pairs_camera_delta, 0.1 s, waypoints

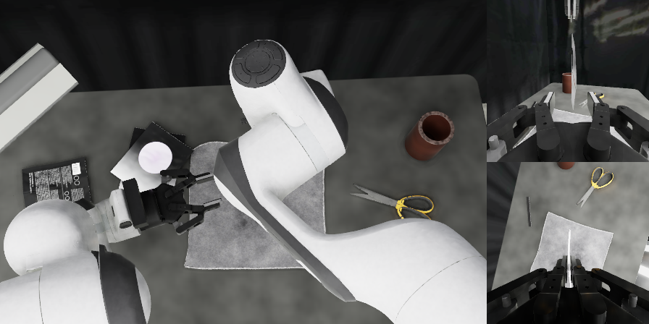R 78 -34 988, 18 26 95, 30 90 -31, 5. L -67 58 1126, 95 -28 10, 30 90 -31, 45. Camera 1268, 0 -32 -95

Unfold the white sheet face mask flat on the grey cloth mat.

R: position x=+0 y=+0 z=+0 rotation rx=-0.1 ry=+0.0 rz=+0.0 grip=-4 | L: position x=+47 y=-14 z=+8 rotation rx=-0.2 ry=-0.2 rz=-0.5 grip=-10
